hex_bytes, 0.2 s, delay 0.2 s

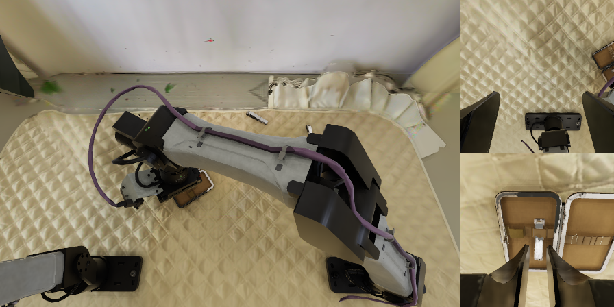R -115 516 147, -19 97 -15, -55 2 84, 18. L -356 237 215, -1 88 47, 100 2 -1, 87. Camera 547, -2 91 41, 100 2 0

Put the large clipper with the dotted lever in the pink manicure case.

6E98D06DB73F8429FFA89800800800800800800000
